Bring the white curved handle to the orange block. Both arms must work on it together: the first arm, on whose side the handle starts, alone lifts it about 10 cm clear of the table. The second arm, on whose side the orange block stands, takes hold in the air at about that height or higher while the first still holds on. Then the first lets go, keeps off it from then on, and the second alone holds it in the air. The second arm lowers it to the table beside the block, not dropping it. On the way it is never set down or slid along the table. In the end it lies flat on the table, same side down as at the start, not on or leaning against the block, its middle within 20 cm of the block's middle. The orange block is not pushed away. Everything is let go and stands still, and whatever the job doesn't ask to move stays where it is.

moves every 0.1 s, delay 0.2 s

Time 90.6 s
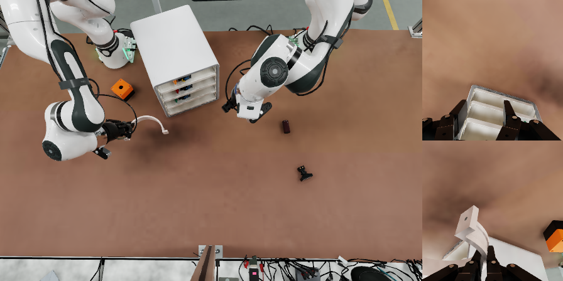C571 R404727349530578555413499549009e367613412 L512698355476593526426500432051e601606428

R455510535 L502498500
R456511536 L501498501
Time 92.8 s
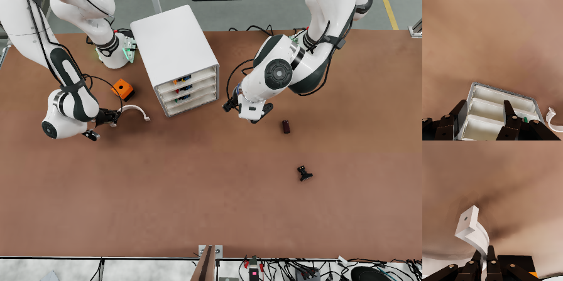C571 R376756375527579555412497548009e361611414 L513697356475593528426500433051e601606428

R500511499
R500510498
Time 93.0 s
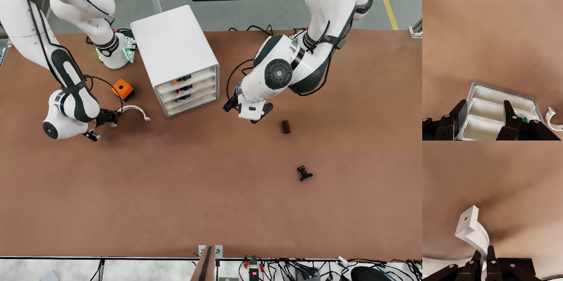C571 R376757376527579556412497547009e361611414 L513697356475593528426500433051e601606428

R500510498
R500510498
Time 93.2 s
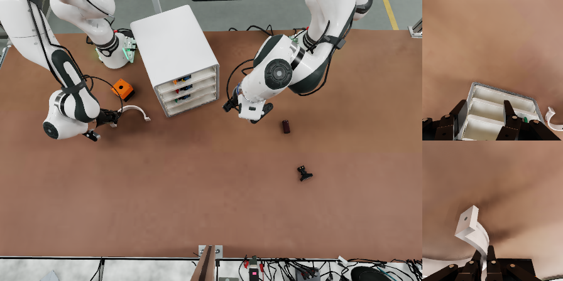C571 R376757376527579555412497547009e361612414 L513697356475593528426500433051e601606428

R500508499
R500508499
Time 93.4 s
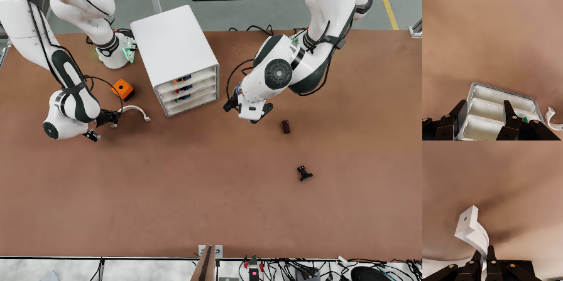C571 R376757375527579555412498547009e361612413 L513697356475593528426500433051e601606428

R500508499
R500508499
